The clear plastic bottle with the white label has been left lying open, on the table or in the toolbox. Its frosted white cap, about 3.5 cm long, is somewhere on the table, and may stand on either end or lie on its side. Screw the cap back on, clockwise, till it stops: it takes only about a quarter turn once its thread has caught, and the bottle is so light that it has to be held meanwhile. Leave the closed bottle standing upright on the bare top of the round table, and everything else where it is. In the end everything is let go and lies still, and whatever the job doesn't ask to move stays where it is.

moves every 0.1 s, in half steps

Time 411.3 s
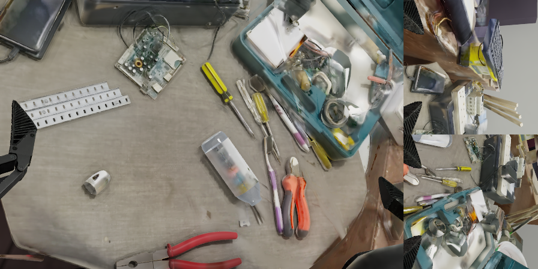C559 R655646305457556571587505549095e637625191 L491643311505524597600497496095e491619162

R485504500498498499485 L512506497494510500462
R471510499496496499485 L521512493488518501463
R444516498491494498488 L532516488479530505467e407492517
R429522495487492497494e523474476 L545522482473538507481e387494535
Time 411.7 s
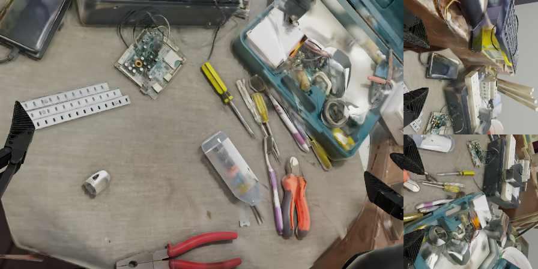C559 R650648305457559568586506550081e637624190 L496647309517534592598495483062e483619163

R417522496486490495500e531470478 L549522481472542513495
R417528490484488494500 L555522480470540514500
R410526494486488495500 L557520481471538518500
R410526496486488495500 L560518483473538517500
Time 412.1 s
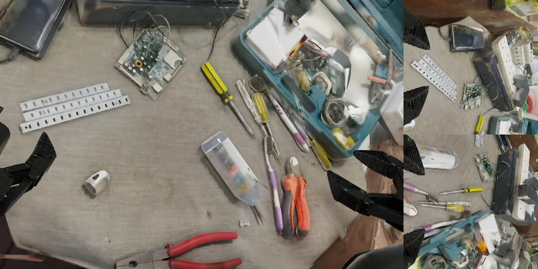C559 R634653304455566560584508554080e642620188 L507654303537557573590497457058e465621177

R408524496486488495500e542494527 L569520478472536520500
R407522499486488495500e545500540 L569520478470534522500
R408522496486486495500 L571512480471532524500e444500708
R442510500493490498500 L543500499487516514500e438470639
